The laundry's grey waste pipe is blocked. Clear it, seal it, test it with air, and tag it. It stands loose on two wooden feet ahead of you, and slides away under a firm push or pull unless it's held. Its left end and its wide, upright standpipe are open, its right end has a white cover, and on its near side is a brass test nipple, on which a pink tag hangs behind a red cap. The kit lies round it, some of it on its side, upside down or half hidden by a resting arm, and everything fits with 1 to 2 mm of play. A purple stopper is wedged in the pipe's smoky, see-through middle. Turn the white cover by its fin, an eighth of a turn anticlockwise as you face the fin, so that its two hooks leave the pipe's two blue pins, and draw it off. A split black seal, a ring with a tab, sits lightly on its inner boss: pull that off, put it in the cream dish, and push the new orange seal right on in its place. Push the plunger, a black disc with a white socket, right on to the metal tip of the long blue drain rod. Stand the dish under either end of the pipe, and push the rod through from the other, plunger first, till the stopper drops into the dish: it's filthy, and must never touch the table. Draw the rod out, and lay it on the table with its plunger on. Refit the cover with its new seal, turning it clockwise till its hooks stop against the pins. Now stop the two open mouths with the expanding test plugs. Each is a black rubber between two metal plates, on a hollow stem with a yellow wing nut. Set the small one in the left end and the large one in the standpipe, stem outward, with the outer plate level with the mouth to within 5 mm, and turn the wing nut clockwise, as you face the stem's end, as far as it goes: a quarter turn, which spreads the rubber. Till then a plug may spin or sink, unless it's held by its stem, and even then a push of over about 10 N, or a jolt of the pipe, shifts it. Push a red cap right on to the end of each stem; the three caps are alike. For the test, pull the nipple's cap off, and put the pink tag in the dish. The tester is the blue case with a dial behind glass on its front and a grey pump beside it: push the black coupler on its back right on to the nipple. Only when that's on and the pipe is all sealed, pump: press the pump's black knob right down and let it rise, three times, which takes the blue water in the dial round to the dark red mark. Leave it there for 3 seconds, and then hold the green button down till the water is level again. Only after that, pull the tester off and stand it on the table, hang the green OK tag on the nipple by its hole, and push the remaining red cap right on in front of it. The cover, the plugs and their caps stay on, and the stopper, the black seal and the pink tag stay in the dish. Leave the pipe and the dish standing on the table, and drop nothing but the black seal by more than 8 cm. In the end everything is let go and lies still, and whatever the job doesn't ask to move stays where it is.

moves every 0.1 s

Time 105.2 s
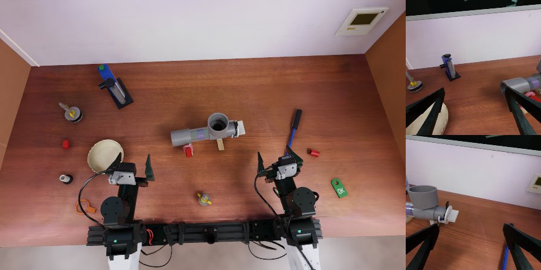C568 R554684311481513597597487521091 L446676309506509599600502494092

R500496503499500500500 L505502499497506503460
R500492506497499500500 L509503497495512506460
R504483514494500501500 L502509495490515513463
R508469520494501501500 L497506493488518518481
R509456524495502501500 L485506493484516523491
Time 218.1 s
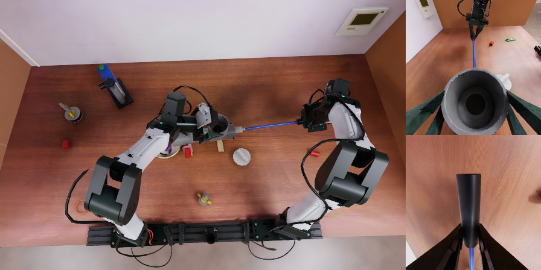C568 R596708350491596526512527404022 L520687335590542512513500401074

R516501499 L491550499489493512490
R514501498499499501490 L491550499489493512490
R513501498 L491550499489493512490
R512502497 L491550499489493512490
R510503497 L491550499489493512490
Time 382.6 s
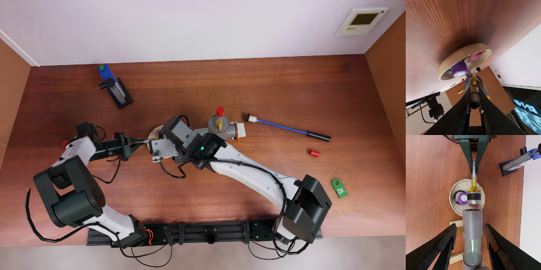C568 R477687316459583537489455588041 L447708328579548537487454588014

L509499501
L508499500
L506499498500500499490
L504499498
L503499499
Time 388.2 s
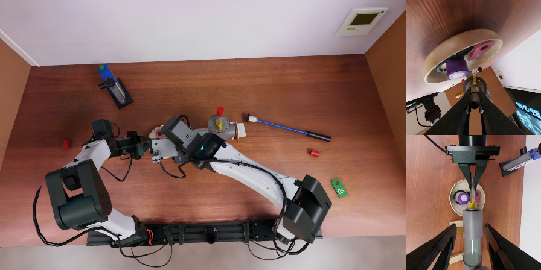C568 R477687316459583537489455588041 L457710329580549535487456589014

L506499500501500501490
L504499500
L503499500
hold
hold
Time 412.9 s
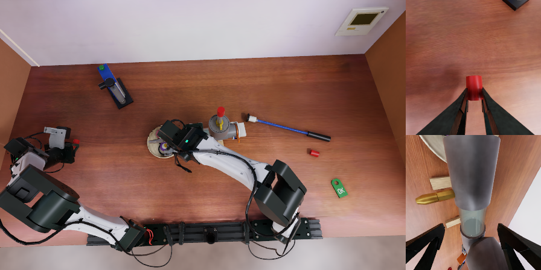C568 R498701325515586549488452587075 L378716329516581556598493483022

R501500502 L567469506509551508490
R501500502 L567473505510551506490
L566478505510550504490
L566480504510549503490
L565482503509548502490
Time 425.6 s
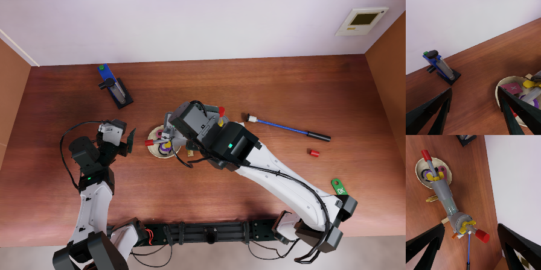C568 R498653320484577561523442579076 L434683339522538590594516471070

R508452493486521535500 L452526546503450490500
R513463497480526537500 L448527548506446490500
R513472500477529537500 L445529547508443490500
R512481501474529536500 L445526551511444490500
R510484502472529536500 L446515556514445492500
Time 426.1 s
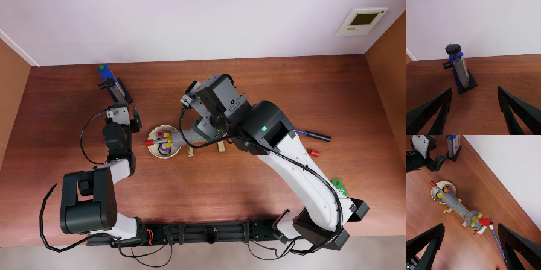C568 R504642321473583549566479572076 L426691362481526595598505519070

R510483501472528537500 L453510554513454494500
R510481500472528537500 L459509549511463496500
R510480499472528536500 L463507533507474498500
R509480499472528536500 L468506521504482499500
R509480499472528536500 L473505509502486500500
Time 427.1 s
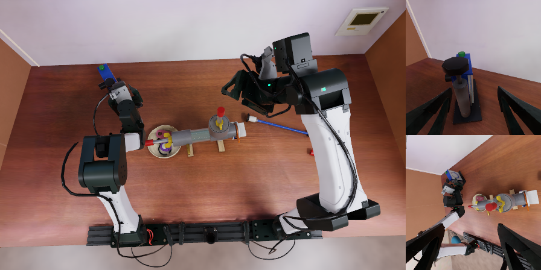C568 R517632332436571529571569486076 L419692380457517589590497544070

R513479495471527535500 L479509499500490501500
R513475494472528535500 L480509499499490501500
R512480493473526531500 L480509499499490501500
R512487493473524527500 L480508499500490501500
R505512494471517519500 L479508499500490501500
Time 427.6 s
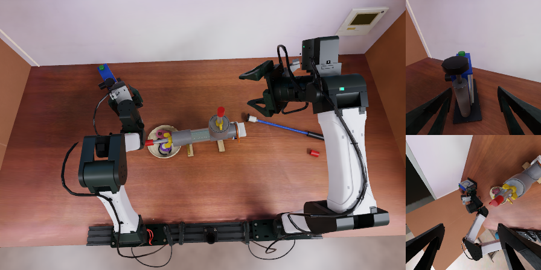C568 R525630338425557533530575441076 L419693380457517589590497544070

R499533496469512513500 L479508499500490501500
R493549496467508508500 L479508499500490501500
R492556498466506505500 L480508499500490501500
R491563500464505504500 L480508499499490501500
R491566499464504503500 L480508499500490501500
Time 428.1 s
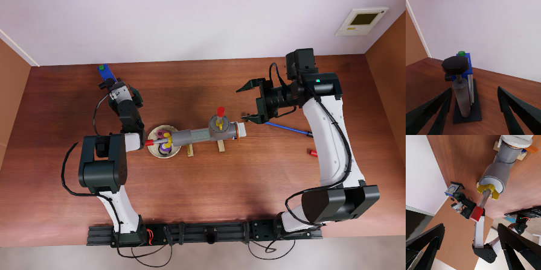C568 R525654339423562514518542411076 L419693380457517589590497544070

R492560498467504502500 L479508499500490501500
R492554497470503502500 L479508499500490501500
R491542497475502502500 L479508499500490501500
R491534496479502502500 L480508499500490501500
R492523495484501502500 L480508499500490501500
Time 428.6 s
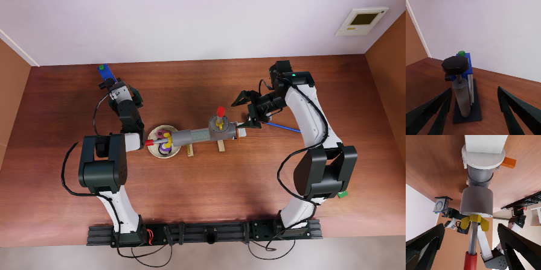C568 R524677341423563495514509401076 L419693380457517589590497544070

R492516494488501501500 L479508499500490501500
R493507495492500501500 L479508499500490501500
R493502495494500501500 L479508499500490501500
R493499495496500501500 L480508499500490501500
R493497496497500501500 L480508499500490501500
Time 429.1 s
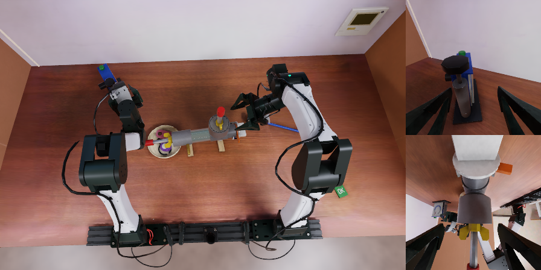C568 R524681341422562492513503401076 L418694381456517588589497545070

R493497495497499501500 L482506499499491501500
R493497495 L483502499500492501500
R493497496 L484502499500492501500
R493497496 L484503498500492500500
R493497496 L484503498500492500500
R493496496 L484503499500492500500
R493496496 L484503499500492501500
R493496496 L484503499500492501500
R493496496 L484504498500492501500
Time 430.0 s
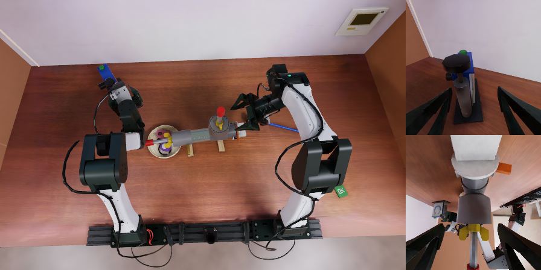C568 R524682340422562491513502401076 L418694381455517588589497546070

R494496496 L484504498500492500500
R495496498 L485504498500493500500
R497497500 L485504499500493500500
R498497501 L485504498500493501500
R498497501 L485504499500493501500
R498497501 L485504499500493501500
R498497501 L485504498500493501500
R498497501 L485504498500493501500
R498497501 L485504499500493501500
R499497502 L485504498499493500500
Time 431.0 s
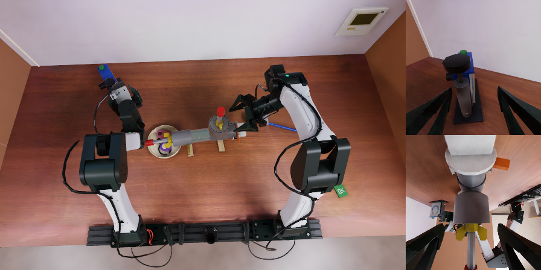C568 R522681339422562489514500401076 L418694381455517588589497546070

R499497502 L485504498499493500500
R499497501 L485504499500493501500
R500498501 L485503499500493501500
R500498501 L485503499500493501500
R500498501 L485503499500493501500
R500498501 L485503499500493501500
R500498501 L485503499500493501500
R500498501 L485503499500493501500
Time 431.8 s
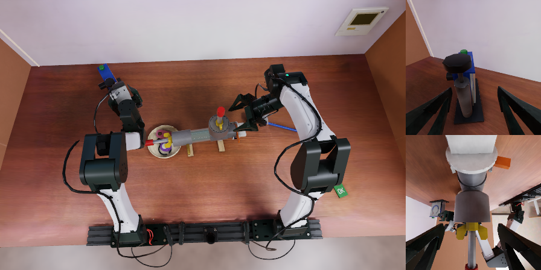C568 R522681339422562489514500401076 L417694381454517587588497547070

L486503498500493500500
L490502498500495500500
L495500499
L497500500
L498500500
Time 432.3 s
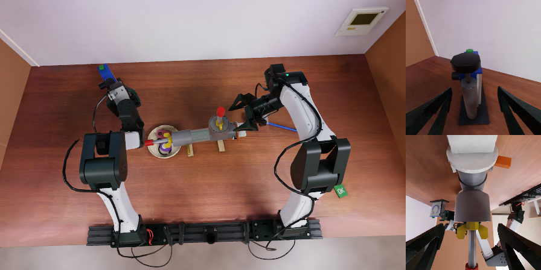C568 R522681340422562489514500401076 L414694380450517585586498551070

L498501500
L496501503
L493501507
L488502512
L487504514500499500500
L489506514
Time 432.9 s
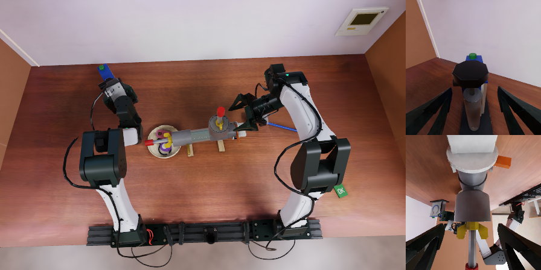C568 R522681340422562489514500401076 L410694384448515584585497553070

L492507512
L494506511
L496505510
L497504509
L498505508498502500500
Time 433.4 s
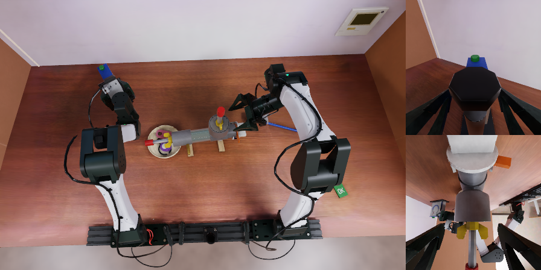C568 R522681340422562489514500401076 L407694387446515583584496555070

L498505508
L498506509498501500500
L499505507
L500505504
L500504502
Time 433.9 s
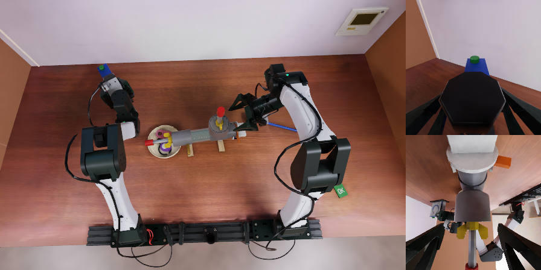C568 R522681340422562489514500401076 L406695389446515583584497555070

L500504501
L501504501
L501505501
L501505502
L501505501
L501504501
L501504502
L501504502
L501504501
L501504501
L501504501
L501504501
L501504501
L501504501
L501503502
L501502501
L501501501
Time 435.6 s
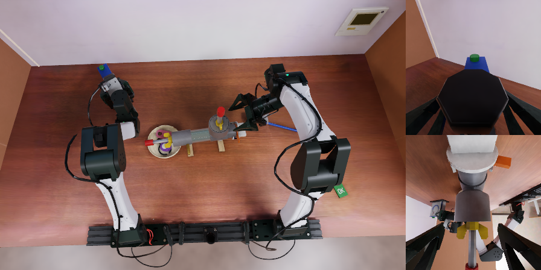C568 R522681340422562489514500401076 L406696390447516583584497554070

hold
hold
L501501501500501500461
L502501502500502500461
L502501502500502500480
L500501501500501500489
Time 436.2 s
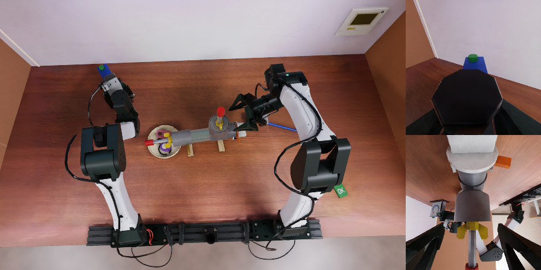C568 R522681340422562489514500401076 L406696390448516584584497553042

L501501501500501500489
L501501501500501500489
L500488501502501500490
L500475501504501500490
L503472497502503500490
L507469493501505500490
L514460484502512501490
L522452476504519501490
L526447464506525502490
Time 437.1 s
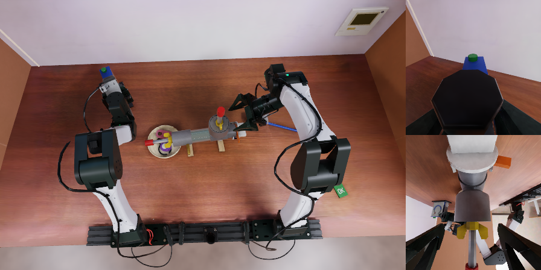C568 R522681340422562489514500401076 L409694384458523588590499544042

L528441457508528502490
L529441454510529502490
L529440455512529502490
L529451458513529503490
L529465460513529503490
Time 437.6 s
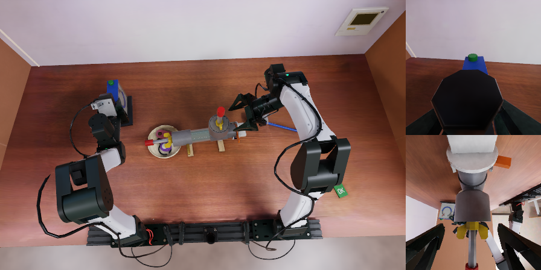C568 R522681340422562489514500401076 L416690365487526596599496514042

L526482463511526502490
L524493464509524502490
L520490469510520502490
L517488474510517503490
L513490480508513503490
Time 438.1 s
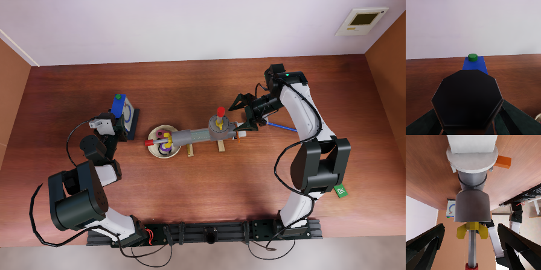C568 R522681340422562489514500401076 L420694352508522597600494493042

L510493484506510502490
L509491490506507502490
L509490493505505502490
L509489495504504502490
L508489495504504501490
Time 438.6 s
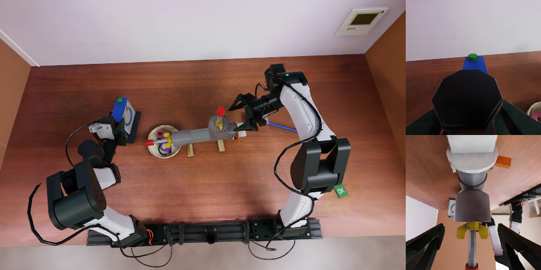C568 R522681340422562489514500401076 L421695350512520597599495488042

L508489495504504501490
L507489496504503501490
L507489496504503501490
L507489496504503501490
L507489496504503501490
L507489496504503501490
L509486494506504501490
L512483493508505501490
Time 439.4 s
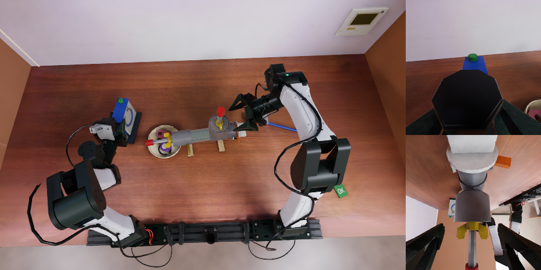C568 R522681340422562489514500401076 L422695349514519597599495486042

L510487495507504501490
L506493498506503501490
L504499499504501500490
L503502498
L503497498503501500527
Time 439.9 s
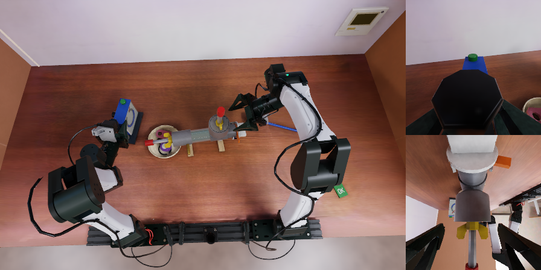C568 R522681340422562489514500401076 L423695348516515598599498484047

L503495499502501500527
L503494498501501499517
L502491497501500500500
L502488490501501500500
L503485484502502501500
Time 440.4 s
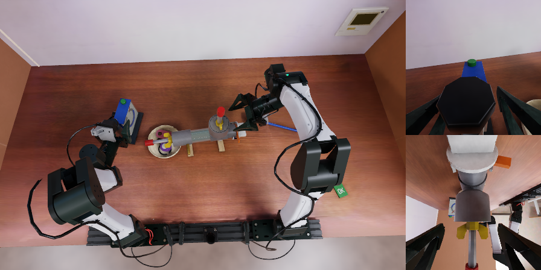C568 R522681340422562489514500401076 L423692348517512598598499483068

L500481471502501505500
L499482462501500508500
L495473455504497518500
L493467452507495526500
L492464450508494531500
